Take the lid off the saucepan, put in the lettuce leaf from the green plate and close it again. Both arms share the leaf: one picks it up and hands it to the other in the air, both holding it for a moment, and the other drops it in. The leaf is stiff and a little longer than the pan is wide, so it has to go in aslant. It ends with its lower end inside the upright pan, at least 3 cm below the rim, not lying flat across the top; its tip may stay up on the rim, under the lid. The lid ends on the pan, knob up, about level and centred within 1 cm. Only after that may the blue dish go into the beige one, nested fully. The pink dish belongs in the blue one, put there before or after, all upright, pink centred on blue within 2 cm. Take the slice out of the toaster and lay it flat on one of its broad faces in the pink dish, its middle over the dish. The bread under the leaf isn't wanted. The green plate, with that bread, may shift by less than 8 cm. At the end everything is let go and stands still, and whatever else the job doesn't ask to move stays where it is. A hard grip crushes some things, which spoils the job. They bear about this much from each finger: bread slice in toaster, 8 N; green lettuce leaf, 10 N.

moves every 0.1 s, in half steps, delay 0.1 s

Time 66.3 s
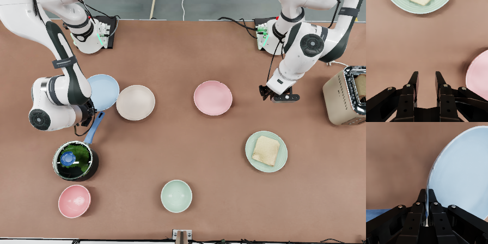C571 R400740348507589545513455588006e382609414 L595722354500600500400500500028e630593449

R663506472
R653514474
R643520476502504502494
R614526479
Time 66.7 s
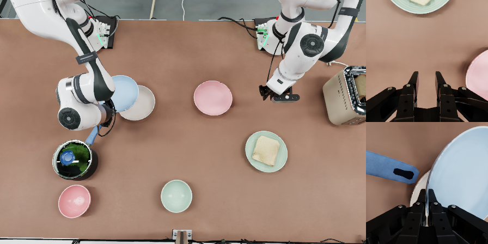C571 R423739346507590543512457589006e388611412 L595722354500600500400500500028e630593449

R588528482502506502494
R554526485502506502494
R532522487502506502494
R518514490502508502494
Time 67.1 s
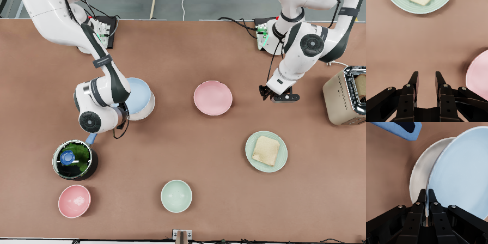C571 R435743345506590543511456589006e393616409 L595722354500600500400500500028e630593449

R514508492502508502494
R514502494500508502494
R514500494500508502494
R514500494500508502494
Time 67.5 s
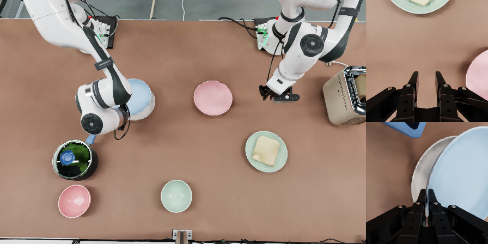C571 R435744344506590543511456589006e394617408 L595722354500600500400500500028e630593449

R512500494500508502494
R512502496
R508504498
R504504498
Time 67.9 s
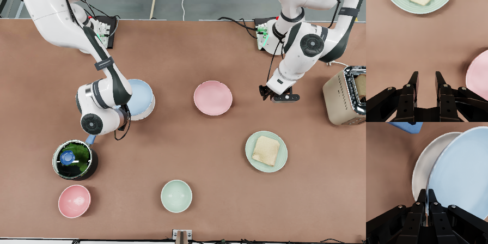C571 R437744343507590543514456589006e394617408 L595722354500600500400500500028e630593449

hold
hold
hold
hold
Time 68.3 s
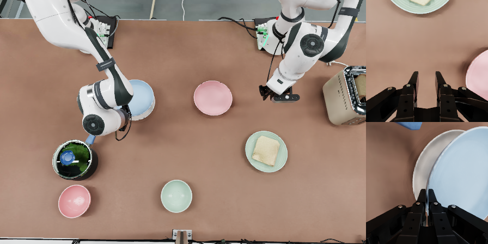C571 R437745343507590543515456589006e395618407 L595722354500600500400500500028e630593449

hold
R500498504
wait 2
R500502502
R500506502
R500518502502498500494
R502530502502496502494
R504540502
R504546498
R504542494
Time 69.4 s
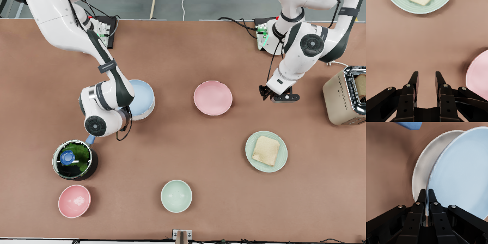C571 R437747344506589545515455588006e395619406 L595722354500600500400500500028e630593449

R504538490498496500494
R504530488
R504524488496496500494
R502520488494496498494
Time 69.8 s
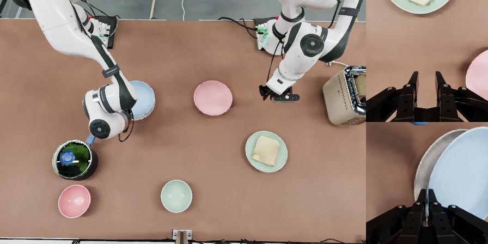C571 R437752345504589546515454587006e397622404 L595722354500600500400500500028e630593449

R502516490494496498494
R500514490496496498494
R500510492
R500510492
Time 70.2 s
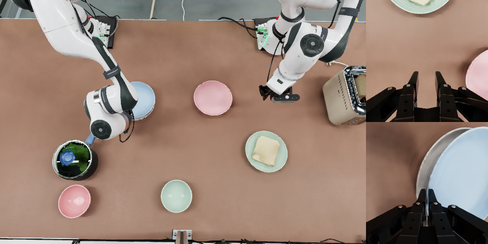C571 R438753344504589546515454588006e397622404 L595722354500600500400500500028e630593449

R500510492
R500508492
R500508492
R498504494496496498514
R498502496498498500507
R498500500498498500507
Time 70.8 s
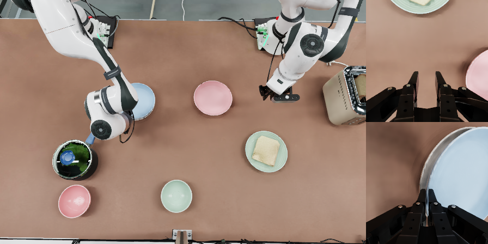C571 R438754343505589545514455588011e397623403 L595722354500600500400500500028e630593449

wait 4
R498498502
R496498502
R496498502
R496498502
R496498502
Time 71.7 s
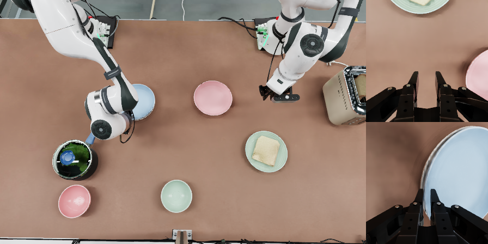C571 R438754343505590544513456589012e397623403 L595722354500600500400500500028e630593449

R496498502
R496498502
R498498502
R498498504
R498498504
R498492500
R498488498
R498470490
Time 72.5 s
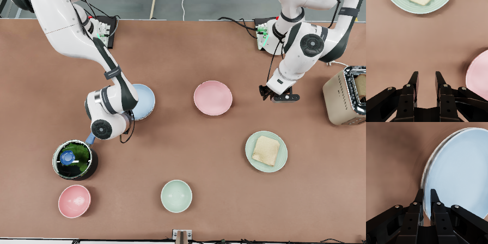C571 R438754343504590544513456589012e397622404 L595722354500600500400500500028e630593449

R496454482
R503434476500494500500
R511418470498486498500
R535416473492466494515
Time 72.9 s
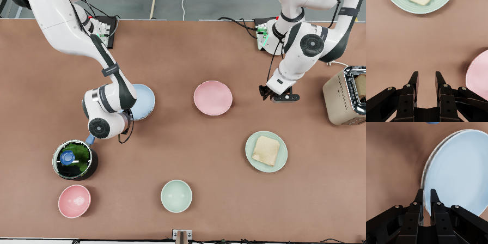C571 R438749341504591542511458590012e396621405 L595722354500600500400500500028e630593449

R555420479488450490515
R580434494482432488514
R594444506478420487500
R604452509474412487500
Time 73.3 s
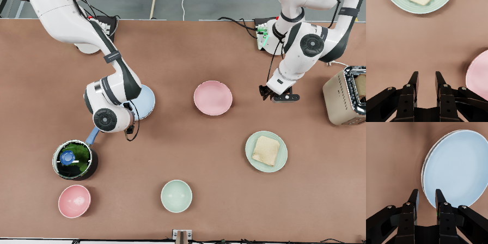C571 R445737338499594535486466593028e397617409 L595722354500600500400500500028e630593449

R606458509470408485500
R602460509470406483500
R598460512470406483500
R592464514474408483500
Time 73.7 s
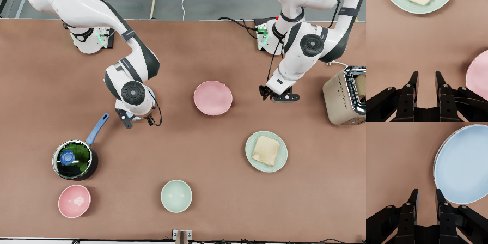C571 R463730339494598517441483579028e400614415 L595722354500600500400500500028e630593449

R590470514476408481500
R590486514481410476500
R590502514487410474500
R590522512495410470500
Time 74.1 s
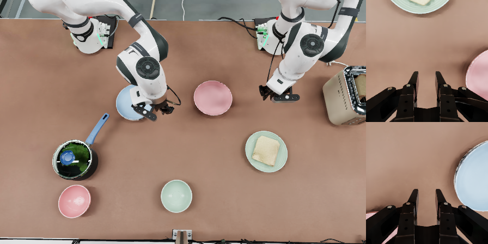C571 R479726341502600502410500543028e401612419 L595722354500600500400500500028e630593449

R594536512503410468500
R602546509509410466500
R610554505513410464500
R620556499515410462500
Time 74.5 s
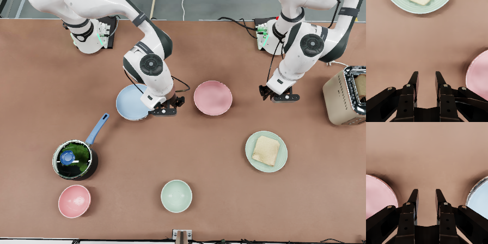C571 R491728345513599504401514494028e401614416 L595722354500600500400500500028e630593449

R628554497517412460500
R628556497519416460500
R624558501521420463500
R608560503519436470500
